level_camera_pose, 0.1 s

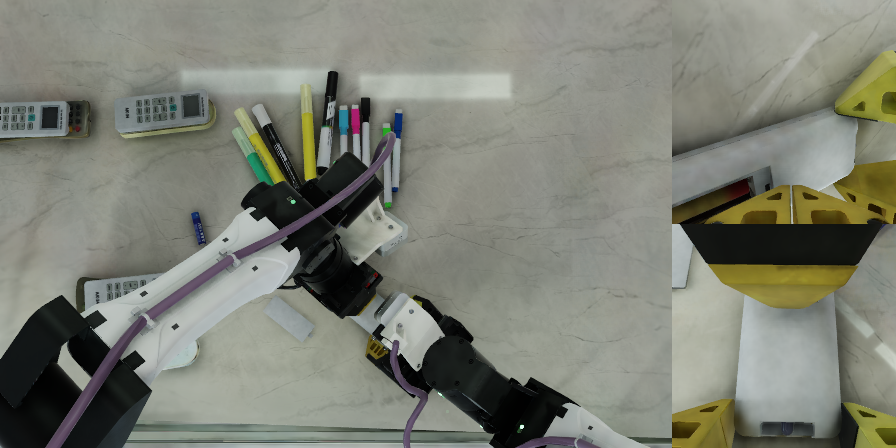R 57 834 34, -57 67 47, 64 0 77, 44. L 15 811 69, 37 89 -28, 64 -46 -61, 0. Camera 847, -1 98 20, 100 1 0
R514708259443567547564500577044 L504703267537589472564454439000

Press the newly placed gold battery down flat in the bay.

R514708259443567547564500577034 L493710271521595479573470438000
